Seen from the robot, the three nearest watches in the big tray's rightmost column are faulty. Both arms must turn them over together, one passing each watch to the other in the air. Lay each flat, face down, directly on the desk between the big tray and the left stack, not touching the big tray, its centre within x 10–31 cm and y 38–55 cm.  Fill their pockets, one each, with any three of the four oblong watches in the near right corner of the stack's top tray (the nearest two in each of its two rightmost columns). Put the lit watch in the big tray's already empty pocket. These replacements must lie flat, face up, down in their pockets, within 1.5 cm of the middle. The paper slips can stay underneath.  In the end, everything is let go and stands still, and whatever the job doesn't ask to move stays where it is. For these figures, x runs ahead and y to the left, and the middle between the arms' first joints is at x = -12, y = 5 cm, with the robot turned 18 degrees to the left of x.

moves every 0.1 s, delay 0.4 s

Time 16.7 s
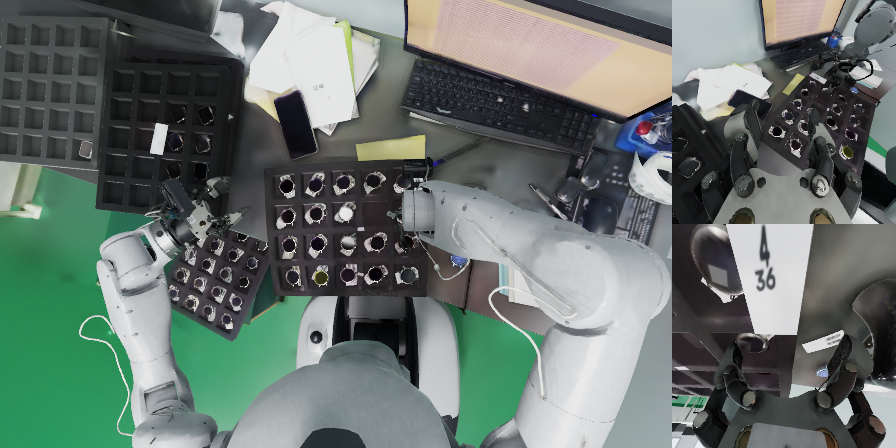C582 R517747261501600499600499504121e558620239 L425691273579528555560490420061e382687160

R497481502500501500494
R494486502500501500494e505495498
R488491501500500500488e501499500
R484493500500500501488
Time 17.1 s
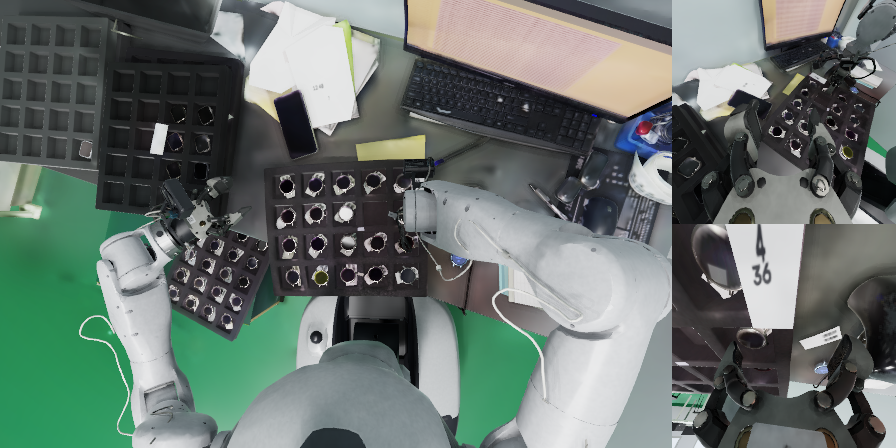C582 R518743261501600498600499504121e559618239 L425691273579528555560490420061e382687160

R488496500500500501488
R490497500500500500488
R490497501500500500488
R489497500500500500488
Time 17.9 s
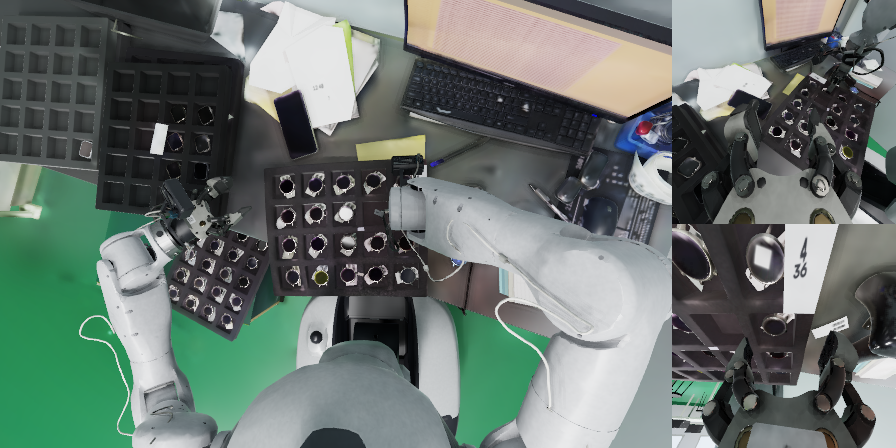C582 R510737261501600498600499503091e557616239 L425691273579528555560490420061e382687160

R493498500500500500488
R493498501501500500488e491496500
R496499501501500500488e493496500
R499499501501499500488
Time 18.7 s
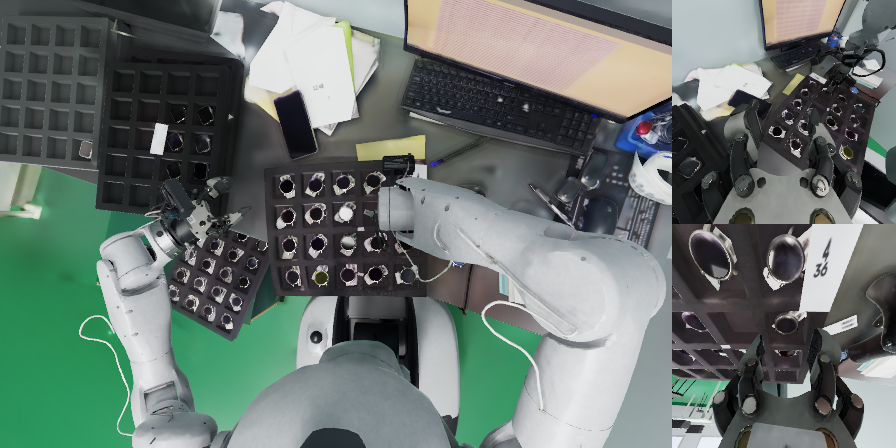C582 R506736261501600499600499504056e554615239 L425691273579528555560490420061e382687160

hold
hold
hold
hold
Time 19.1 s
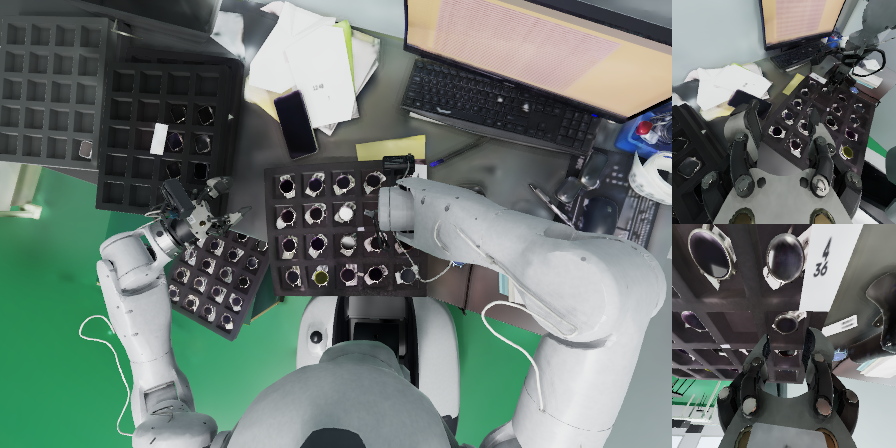C582 R507736261501600499600499504043e554615239 L425691273579528555560490420061e382687160

R500509500500500502500
R500517500500500505500
R502518499499500503500
R502513499
R500508499
R500506499
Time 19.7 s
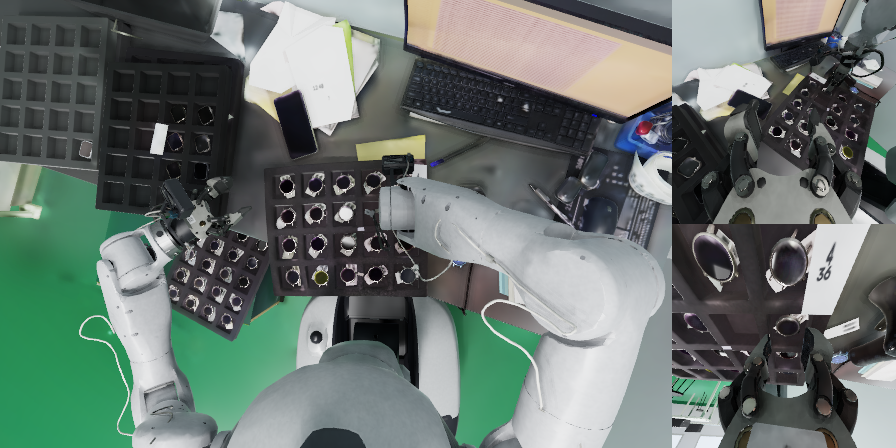C582 R506739262497600499600503504043e554616239 L425691273579528555560490420061e382687160

R500505500
R500504499
R500503498
R500503498
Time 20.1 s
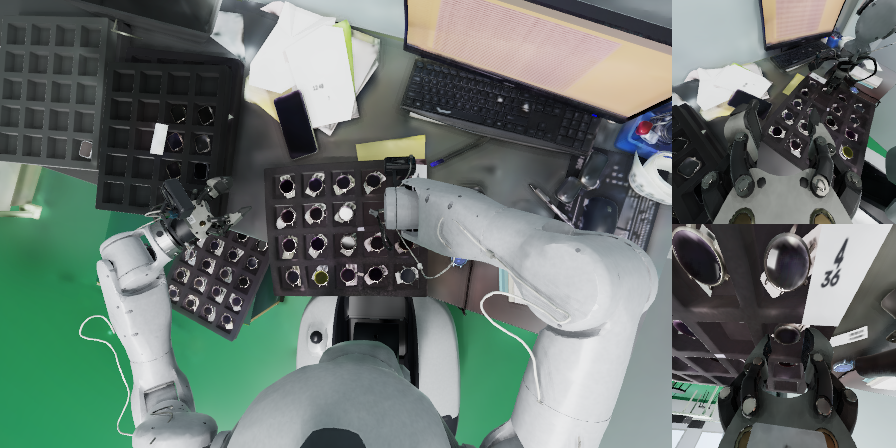C582 R506743262497600498600503504043e554620240 L425691273579528555560490420061e382687160

R501504498500500499500
R501504498500500498500
R501504498500500497500
R502504497500500497500
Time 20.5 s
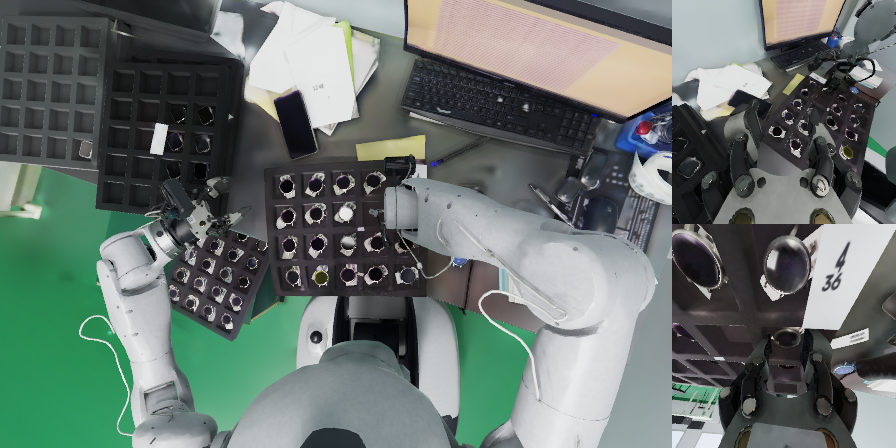C582 R506744262497600499600503504041e554620240 L425691273579528555560490420061e382687160

R501503497500500498494
R501503497500500499494
R501502498499500499491
R501501497499500499492
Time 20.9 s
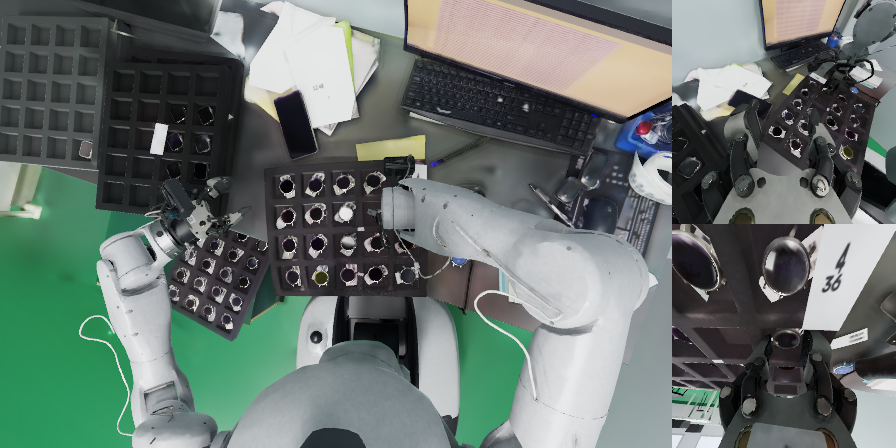C582 R506744262500600499600500504039e553621240 L425691273579528555560490420061e382687160

R501501498500500500494
R500500500500500500494
R500500500500500500504
hold
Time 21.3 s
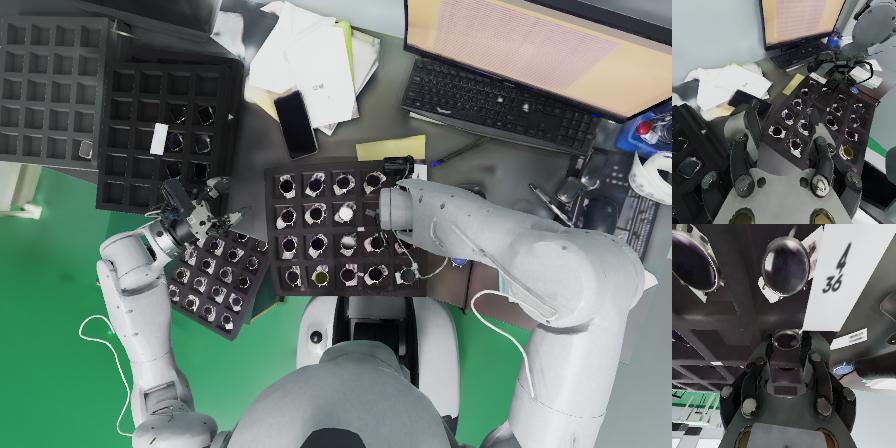C582 R506744262501600499600499504037e552621240 L425691273579528555560490420061e382687160

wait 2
R500496500
R500491501
R500479501
R500470501
R499478501
R499491501
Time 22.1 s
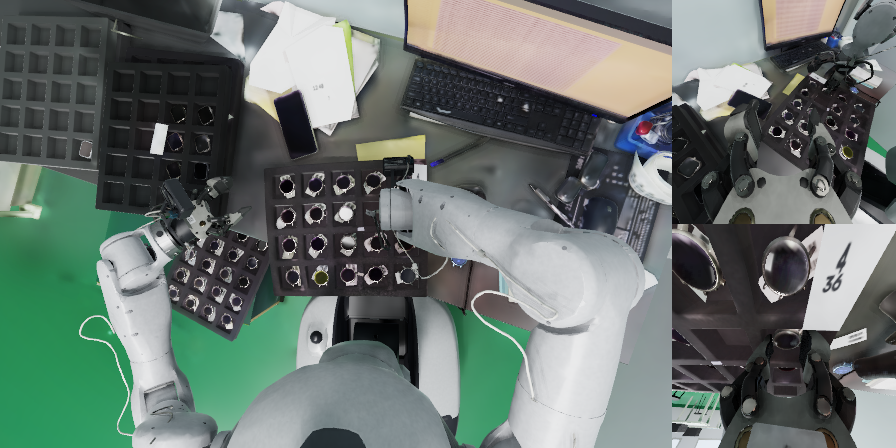C582 R507743262501600500600499504037e553619240 L425691273579528555560490420061e382687160

R500498501
R500498501
R499498501
hold
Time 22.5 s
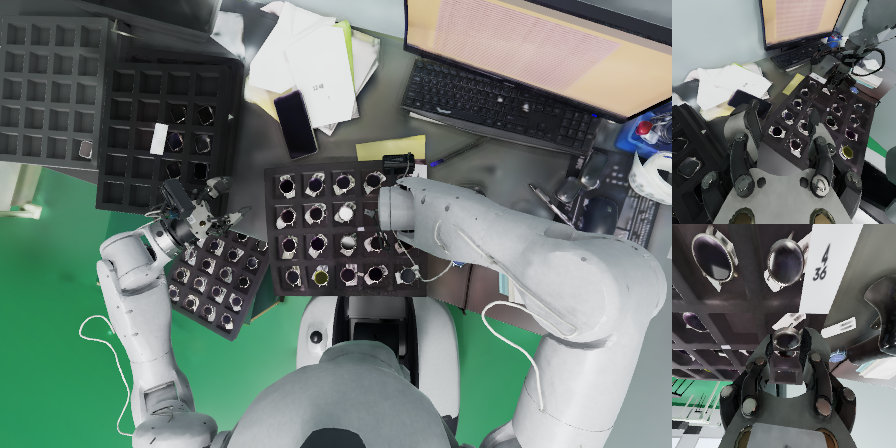C582 R507736262501600499600499504037e554614239 L425691273579528555560490420061e382687160

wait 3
R499494500500500506500 L503503499501502499500
R498489500499500512500 L505505497501504498500
R495483501499501516500 L508508496501506497500e478483499
R492480500499501518500 L510508496502507497500e463470499
R488480499499501519500 L510516492501508499500
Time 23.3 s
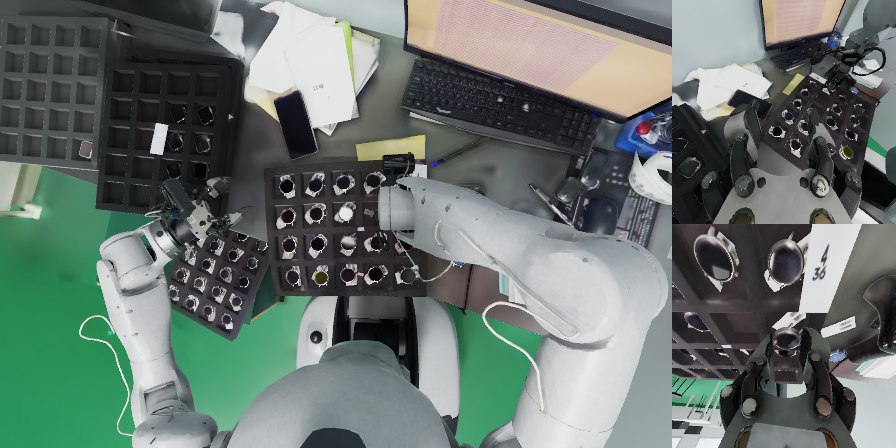C582 R506735262497600499600503505037e557614238 L426691272579528554558491419061e381686161

R486481499499501519500 L511516492500508498500
R483484499499501519500 L511515492500508498500
R481486499498501518500e529516493 L511512493501507499500
R480488497498501518500e526521494 L511512494502507498500
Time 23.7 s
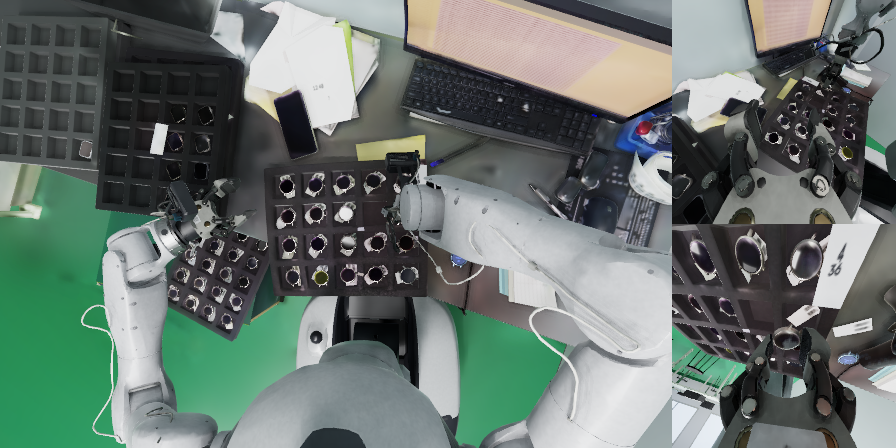C582 R501727262470595499595531504037e569613234 L430693270586521547549491413061e372678162

R479489497498501520500 L512510494502507497500e486483517
R480490497498501519500 L511511494501508498500e488485519
R480492498498501518500 L511511495501508499500
R479492498499501519500 L511510496502507498500
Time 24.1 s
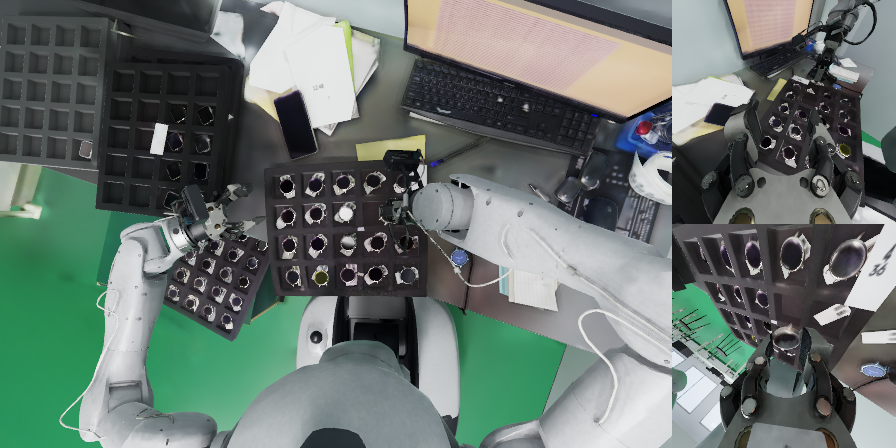C582 R493720262445584498584555504037e578617231 L435697267591515538540492409061e365671167

R479493497498501519500 L512509496502507498500
R480494497498501518500 L512509495502507498500e498494520
R479493498498501518500e505530499 L512508496502508498500
R479493498498501519500e503532499 L512509496502508498500
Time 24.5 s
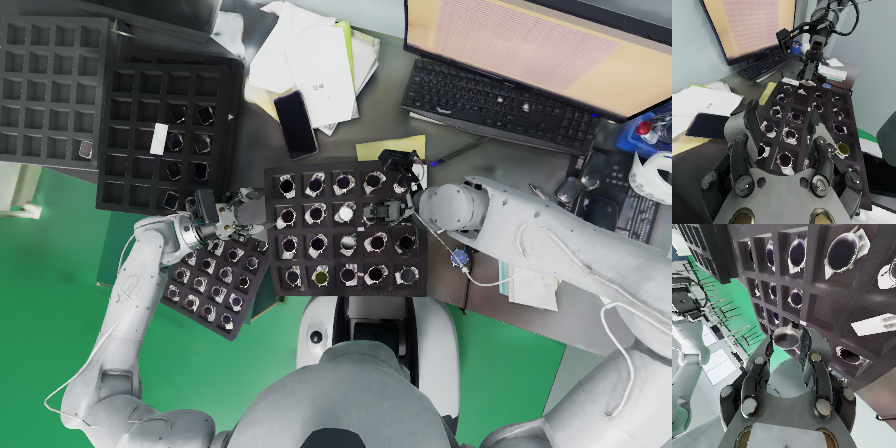C582 R485716261427568498568573503037e583624230 L439700265595512530531493405061e363667173

R479493497498501519500 L513507497502507497500
R479494497498500518500 L514507497502507497500
R479494496498500517500 L514506498502507498500
R487498497499500511500 L509504499501504499500
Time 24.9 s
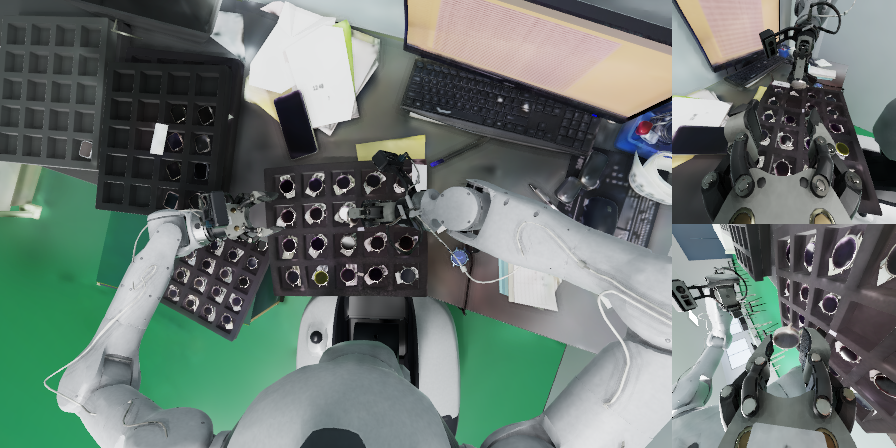C582 R476712261411546498546589502037e584634230 L444703263598507519520495402061e364667180

R490499497499500509500 L507503500501503499500
R489496499499500509500 L507503499501504499500e501496514
R489496498498500509500 L508502499501504498500e501494516
R490497497499500508500e496517498 L506502500501503499500
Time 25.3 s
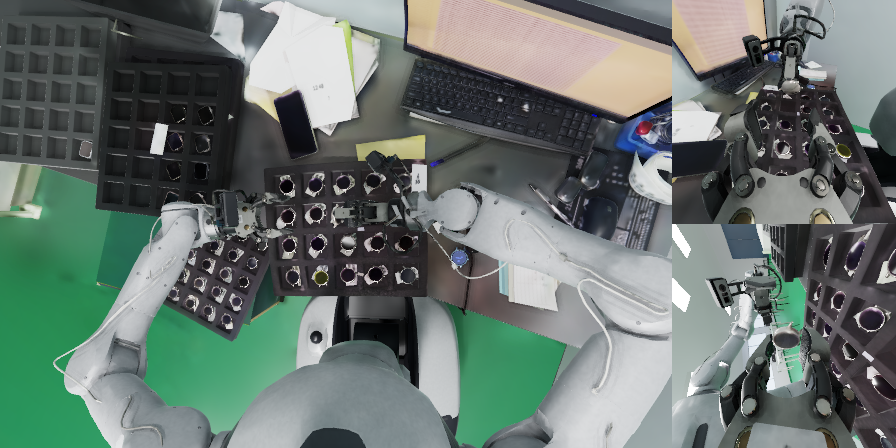C582 R469709260403523498523597502037e582644230 L449705261599504511511497401061e366667187

R494499498499500505500e499514497 L503503501
R495499498499500504500 L504501501501502500500
R495498500500501505500 L504501500e499492512
R494498499500500506500 L505501500501502499500e499490514
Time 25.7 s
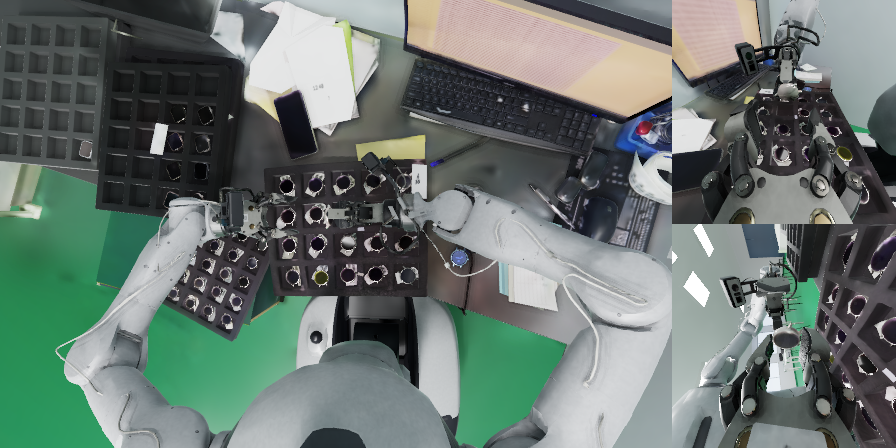C582 R465707260401512498512599501037e580649230 L452706260600501506506498400061e367667191

R494498498499500506500 L503502499501503500500
R495498499499500506500 L503502501501503500500
R497499498499500503500 L502500501
Le500497504
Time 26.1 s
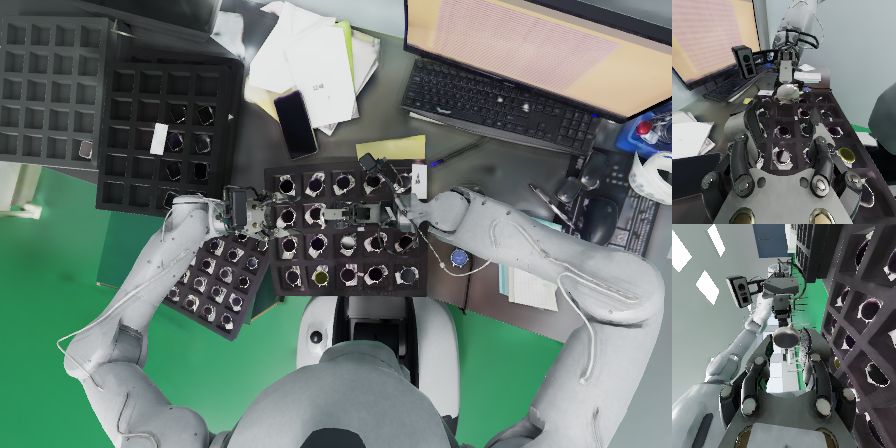C582 R464706260400505498505600501037e579653230 L453706260600500504504499400061e367666194

hold
hold
hold
hold
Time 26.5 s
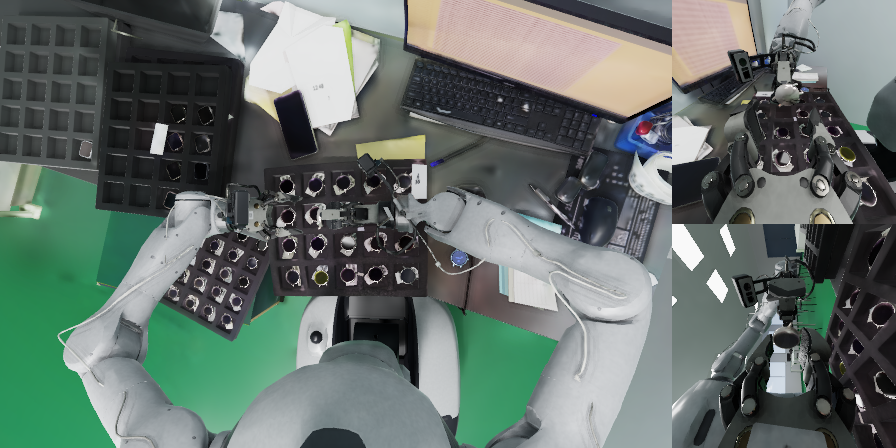C582 R463705260400501498501600500037e578655230 L454706260600500501501500400061e368665196

hold
hold
hold
hold
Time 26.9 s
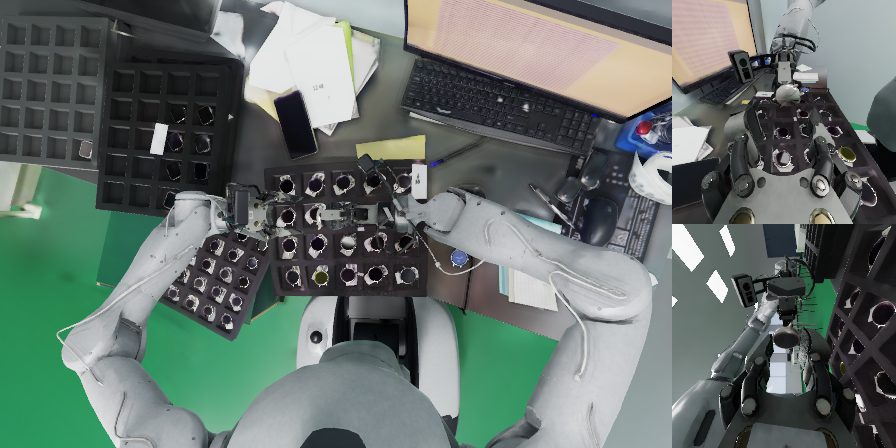C582 R463705260400501498501600500037e578655230 L454706260600500501501500400061e367664197

hold
L509499499
L516498497
L518497495
L514498496
L512499497e499494507
L511499498e499492509
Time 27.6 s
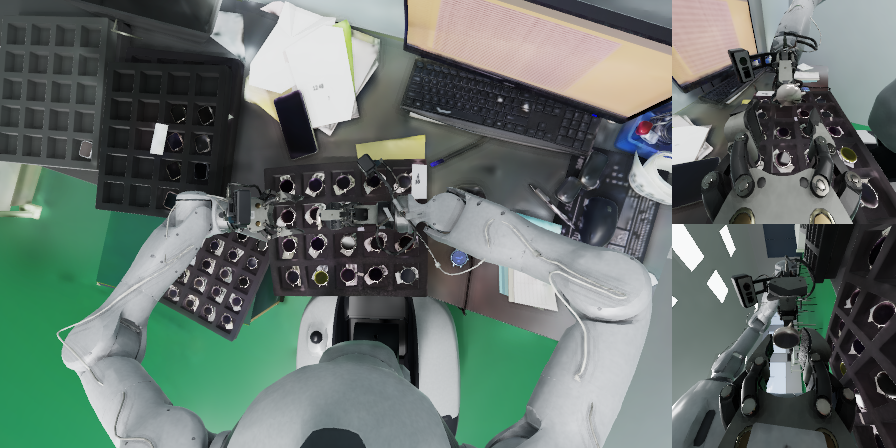C582 R463705260400501498501600500037e578655230 L457706260600501502502500400061e368664197

L509500498
L507499499
L508499499
L508499499
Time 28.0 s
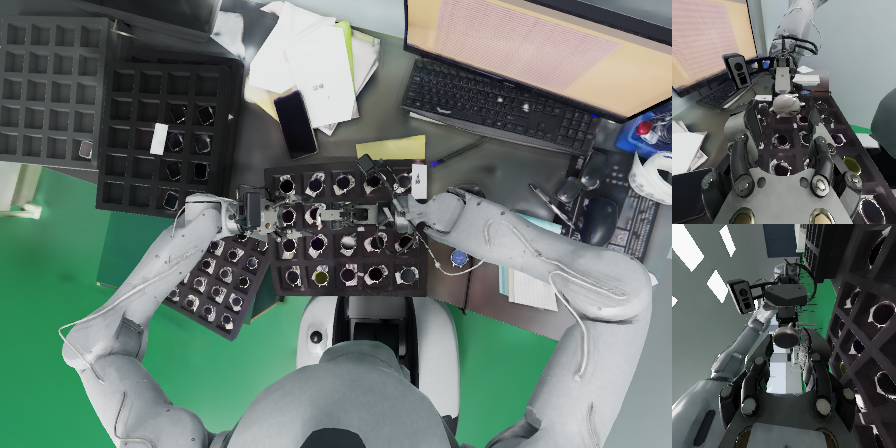C582 R463705260400501498501600500037e578655230 L461706259600500502502500400061e368664198

L507499499e500495507
L506499499e500493508
L504500498500501500494
L502499499500500500494
